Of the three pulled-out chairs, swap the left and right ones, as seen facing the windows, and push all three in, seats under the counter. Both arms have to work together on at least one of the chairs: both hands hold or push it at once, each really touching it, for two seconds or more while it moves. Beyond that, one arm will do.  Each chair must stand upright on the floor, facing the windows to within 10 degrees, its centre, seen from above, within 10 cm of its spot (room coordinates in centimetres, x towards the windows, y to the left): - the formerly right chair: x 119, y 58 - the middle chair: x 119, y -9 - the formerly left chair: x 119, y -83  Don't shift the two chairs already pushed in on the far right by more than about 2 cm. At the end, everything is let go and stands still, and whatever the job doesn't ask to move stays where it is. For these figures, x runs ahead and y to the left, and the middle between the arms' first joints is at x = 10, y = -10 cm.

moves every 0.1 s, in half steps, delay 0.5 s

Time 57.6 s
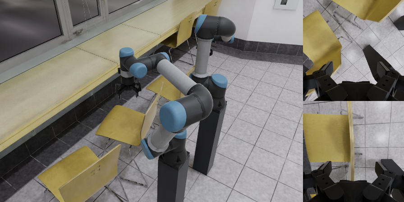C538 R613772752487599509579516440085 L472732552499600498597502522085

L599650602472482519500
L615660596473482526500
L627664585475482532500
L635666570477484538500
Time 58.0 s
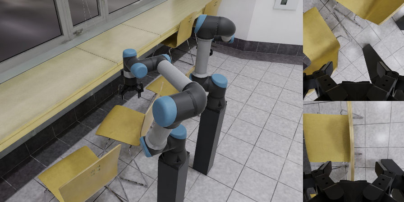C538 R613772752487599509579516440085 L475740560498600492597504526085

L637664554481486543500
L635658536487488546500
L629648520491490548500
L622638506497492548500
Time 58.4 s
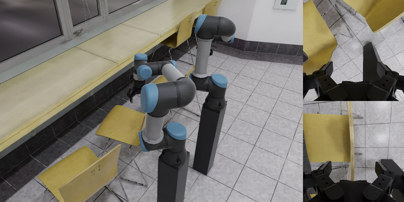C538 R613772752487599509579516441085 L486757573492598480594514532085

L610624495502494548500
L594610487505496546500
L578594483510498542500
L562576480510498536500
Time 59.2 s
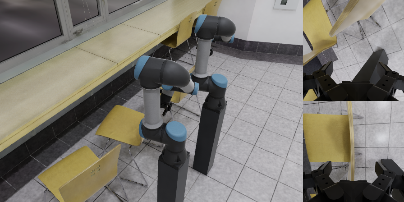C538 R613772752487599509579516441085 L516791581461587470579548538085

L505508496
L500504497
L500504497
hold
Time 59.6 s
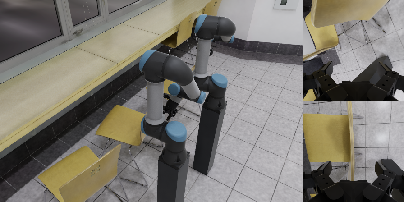C538 R613772752487599509579516441085 L523799579450583474572556540085

hold
hold
hold
L500502506503500500500
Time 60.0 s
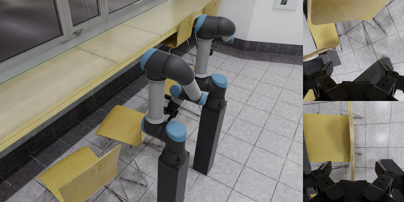C538 R613772752487599509579516441085 L524800579448582474571558541085

L501512523507498502500
L504526547515496505500
L506546577523492509500
L508568607533490514500
L508590634544486517500
L506612654551482519500
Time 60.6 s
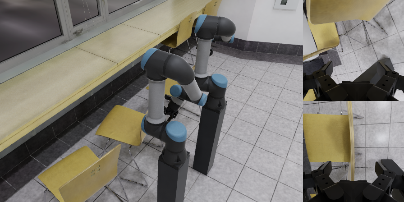C538 R613772752487599509579516441085 L524801578448581474570558541085

L501630663561480521500
L495648666567478522500
L486662661569476522500
L475670649574474521500
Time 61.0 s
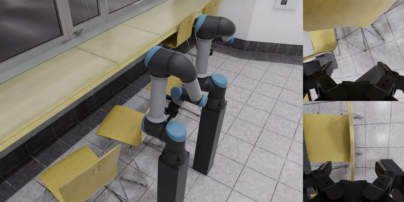C538 R613772752487599509579516441085 L524806586445581480567557547085

L465674631575474519500
L456672607574474518500
L447664583573476516500
L443652560568478515500
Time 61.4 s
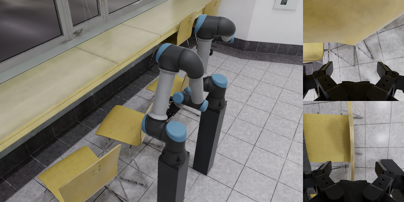C538 R613772752487599509579516441085 L525821605439579494558549564085

L442636540563480512500
L443616523556482510500
L451592511545486506500
L461566504534488505500
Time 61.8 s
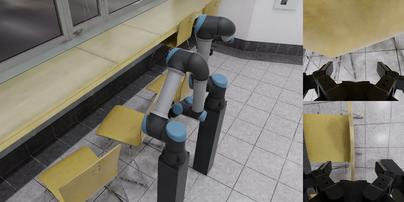C538 R613772752487599509579516441085 L522841621432573511547531582085

L474542501521492503500
L484524500513496502500
L491512502506498500500
L494506502
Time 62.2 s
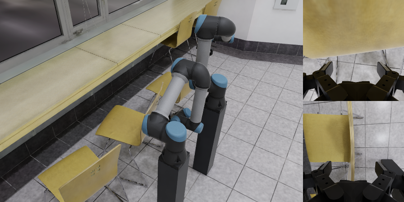C538 R613772752487599509579516441085 L515858627427564523539511592085

L497502503
hold
hold
hold
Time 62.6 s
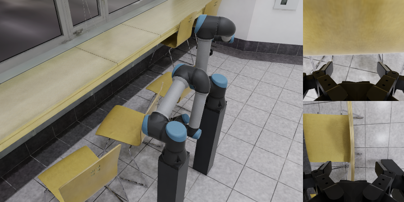C538 R613772752487599509579516441085 L512864627425560528536501593085

hold
hold
hold
hold
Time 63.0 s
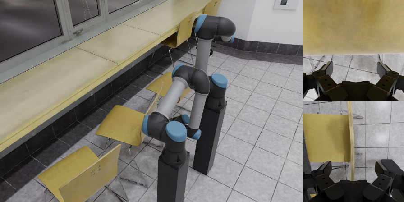C538 R613772752487599509579516441085 L511865627425560528535500594085

R497524505
R489580512
R480632517
R476648513
R480620507
R486582502
R492546499
R496524498
R496510498
hold
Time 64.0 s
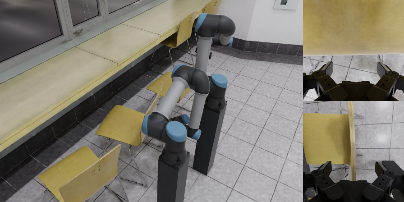C538 R612784754487599509579516441085 L511865627425560528535500594085

R500496500
R500492500
R503492500
R503492500
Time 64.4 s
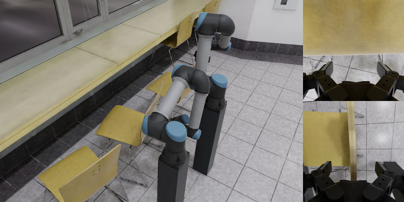C538 R610792754487599509579516441085 L511865627425560528535501594085

R501492502
R501494502
R501496502
hold
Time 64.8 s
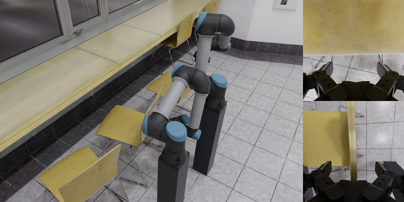C538 R610793754487599509579515441085 L511865627425560528535501594085

hold
hold
hold
R501502502500498500460
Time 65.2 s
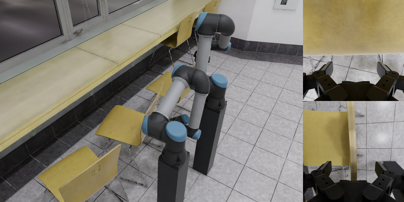C538 R610792754487599509579515441085 L511865627425560528535501594085

R500502500500498500460
R500502500500500500460
hold
R500502500500500500460
R500502500500500500460
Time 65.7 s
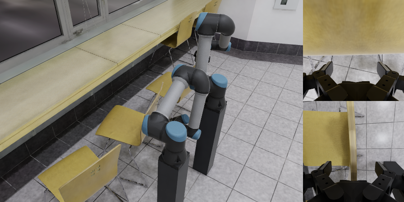C538 R610791754487599509579516441085 L511865627425560528535501594085

R500502500500500500460
R499502498500500500460
R499500498500500500462
R499500498500500500475
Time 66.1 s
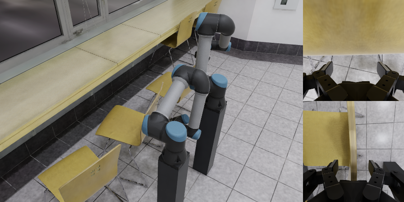C538 R610791754487599509579516441053 L511865627425560528535500594085

R499500498500500500489
R499500498500500500490
R499500498500500500490
R499500498500500500490
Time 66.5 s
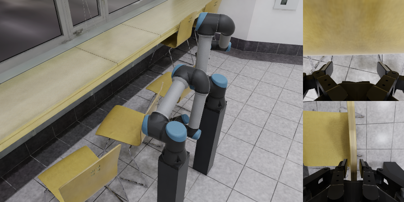C538 R610792755487599509579516441018 L511865627425560528535500594085

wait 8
R499496498 L488500505
R499492498499500498490 L477500507
R499488498497500497490 L465500512
R499484498 L458502513
R500480500496500495490 L454504514
R501476502498500494490 L451504514
R501472504498500494490 L451504514
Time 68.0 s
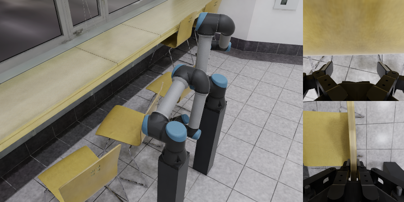C538 R610792754487599509579516441010 L511865627425560528535500594085

R501472504 L455504512
R511474501 L455504512
R522478494 L455504512498502501500
R531480489 L454504511
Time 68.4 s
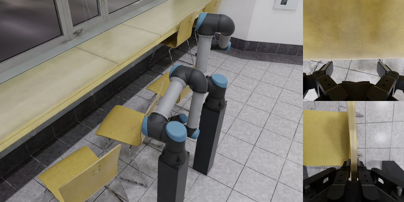C538 R610791754488599507579514441010 L507864629425560528535500594085

R539484484 L452504512
R542486482 L451504514500502500500
R544486480 L449502515
R545486479503498497490 L448504513500502500500
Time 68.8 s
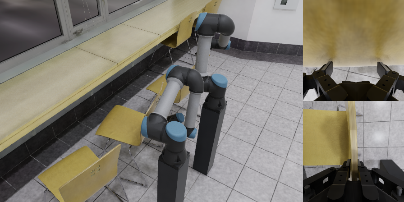C538 R610790753490599505579511440010 L502864631425560528535500594085

R542486482 L452502512
R544486480 L452502512500502503500
R544488480 L452504512
R544488480 L451504514500504503500
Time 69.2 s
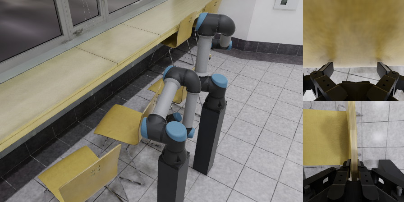C538 R614789751490599505580511440010 L497865632426560529536500593085

R545488479 L449504515
R545488479 L449502515
R545488479 L449502515
R545488479 L449502515
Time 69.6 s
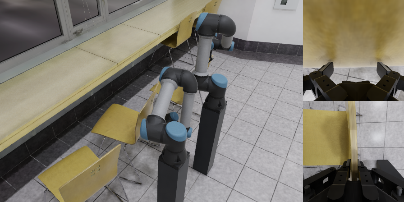C538 R619789748490599505580511441010 L491864634426561530537500593085

R544488480 L451502514500502500500
R544488480503498500490 L452504515
R544488480 L452504515
R545488479 L452504515500502500500
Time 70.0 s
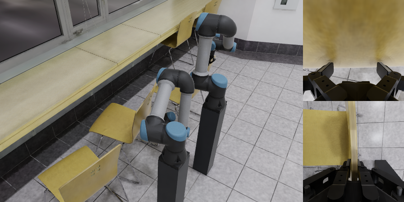C538 R624789745490599505580511441010 L486865636426560531539500592085

R544488478 L452504515
R546488476 L451504514500502500500
R546488476 L449504515
R547488478 L449504515498504501500
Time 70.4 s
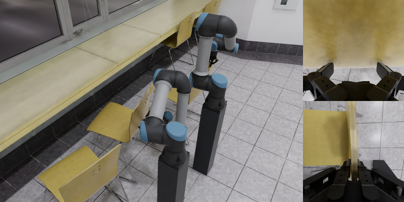C538 R629789742490599505580511441010 L481864638427560532540500592085

R544488480 L452504515
R544488480 L452504515
R544490480 L452504515
R545490479503498497490 L452504515
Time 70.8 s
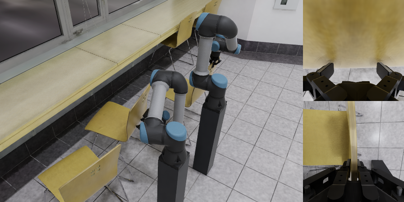C538 R634789739490599505581511442010 L476864641427560532540500591085

R545490479 L452504515500502500500
R547490478 L451502516
R547488478 L451502516
R547488478 L451502516500502500500
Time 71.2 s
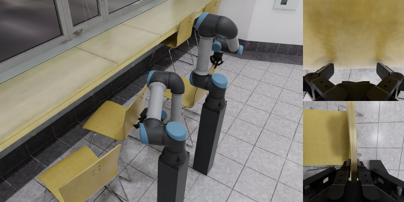C538 R639789736489599505581512442010 L470865643427560533542500591085

R545488479 L453502517
R545490479 L453504517
R545490479 L453504517500502500500
R545490479 L453504517
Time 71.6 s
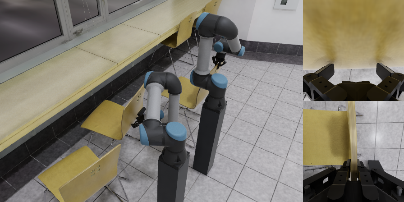C538 R644789733490599505581512442010 L465865645428560534543500590085

R547490478 L452502518500504500500
R547488478 L452502518
R547488478 L452502518
R547488478 L452502518
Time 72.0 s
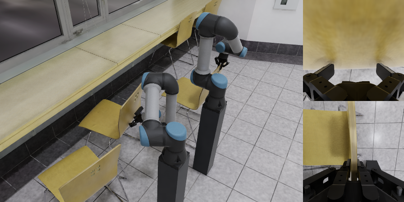C538 R648789730490599505581512443010 L460865647428560535543500590085

R545490479 L453502517
R545490479 L453504517500502500500
R545490479502498496490 L453504517
R547490478 L452504518
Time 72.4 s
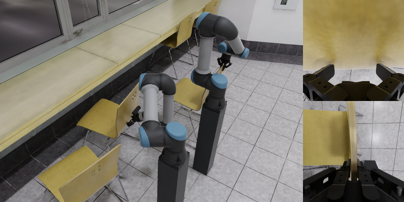C538 R653789727489599506581512443010 L455865649429560536545500589085

R547490478 L452504518500504500500
R548490476 L452504518
R548490476 L450504519
R548490476 L452502521
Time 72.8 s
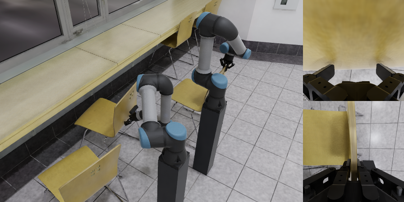C538 R658789724489599506581512443010 L450864652429560536546500589085

R546490476 L455502518
R546490476 L455502518498502501500
R546490476 L455502518
R547488478 L453504519
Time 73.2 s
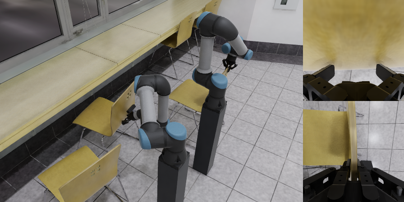C538 R663789721490599506582511443010 L445865654430560537547500588085

R548488476 L453504519500502500500
R548488476 L452504521
R550488478 L452504521500504500500
R550488478502498499490 L452504521
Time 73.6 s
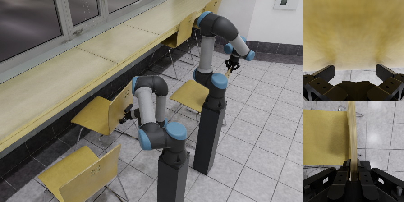C538 R668789718490599506582511443010 L440865657430560538548500588085

R548488479 L455502518
R550488481 L455504518
R551488479 L455502518
R551488479 L453504519500502500500
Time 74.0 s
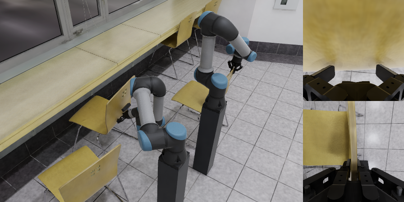C538 R672789714490599505582512443010 L435865659430560539549500587085

R553490478 L453504519
R551490477 L452504521
R551490477 L452502521500504500500
R551490477 L453502522
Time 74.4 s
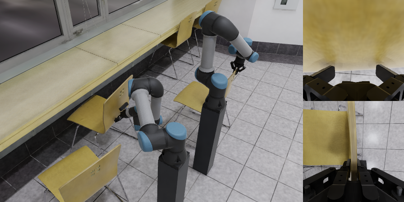C538 R677788712489599505582512444010 L430865662431560540550500587085

R550488478 L456502520
R551488479 L456504520
R551488479 L456504520
R553488478 L455504521498502501500
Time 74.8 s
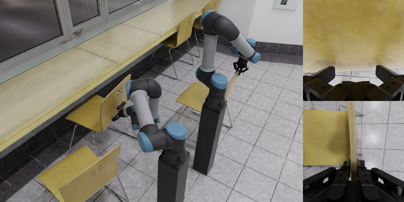C538 R682788709489599505582512444010 L425865665431560540550500586085

R553490478 L455504521
R554490477 L453504522
R553490475 L453504522500504500500
R553488475 L453504522
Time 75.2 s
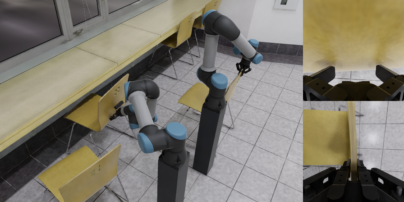C538 R687788705489599506582512444010 L420864667432560541552500586085

R551488477 L456504520
R551488477 L456504520
R551488477 L456504520
R551488477502498496490 L455504521498502501500
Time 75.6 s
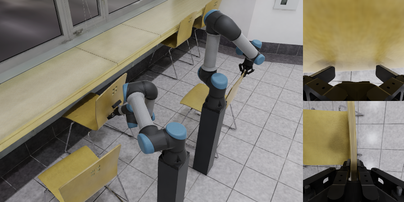C538 R692788703489599506582513444010 L415864670432560542552500585085

R554488477 L455504521
R554488477 L453504522498504501500
R554488477 L453504522
R553490475 L454504524
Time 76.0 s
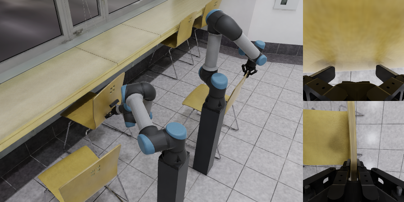C538 R697788699489599506582513444010 L411865673433560543554500584085

R551490477 L457504521
R551490477 L457502521
R551488477 L457504521500502500500
R553488475 L456504522
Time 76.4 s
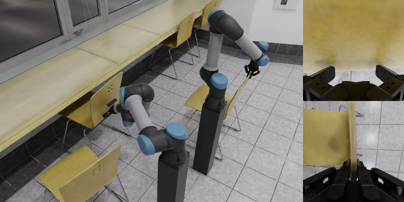C538 R702788697489599506582513445010 L406865676433560543554500584085

R553488475 L456504522
R554488474 L456504522500504500500
R554488474 L456504522
R554488474 L453504522
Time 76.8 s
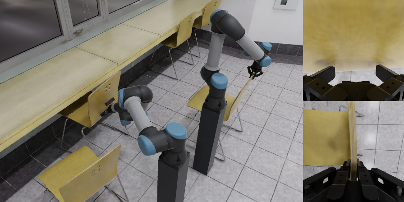C538 R706788694489599506582513445010 L401865679433560544555500583085

R551488477 L457504521
R553488475 L457504521
R553488475 L457504521500502500500
R553488475 L456502522
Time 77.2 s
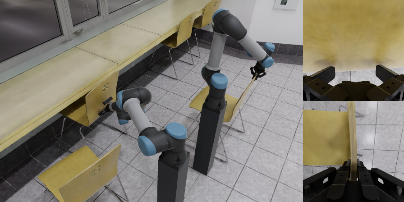C538 R711788691489599506582513445010 L396865682434560545556500583085

R554488474 L456502522500504500500
R554488474 L454502524
R554488474 L454502524
R554486474 L454502524
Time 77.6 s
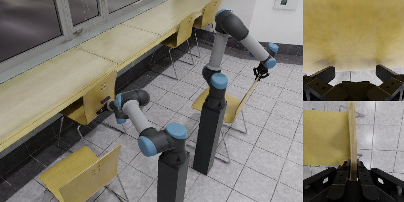C538 R716788688489599506582513445010 L392865685434560546557500582085

R551486474 L457502521500502500500
R551486474 L468504515
R551488474 L477504507
R551488474 L486504502
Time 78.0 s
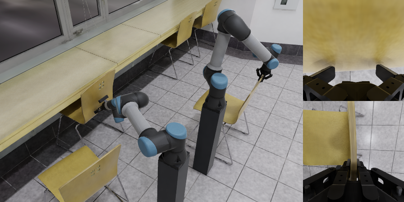C538 R721788685489599506582513445010 L387865688435560546558500581085

R554488474 L490504498
R554488474499498496490 L493504498
R556486473 L495504497
R556486473 L495504497
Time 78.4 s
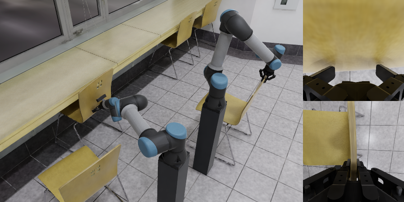C538 R726788682489599506582513445010 L383865691435560547559500581085

R551486474 L495504497
R547492475 L505504490
R543496479502500499490 L515504481
R541502480 L524504476
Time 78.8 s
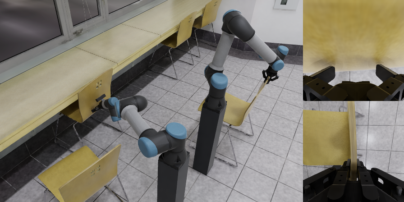C538 R731788679489599506583513445010 L382865692435560547559500581085

R540504482504500502490 L532500472
R537506481 L537500473
R535506483504500502490 L540498473
R534504484 L539498474
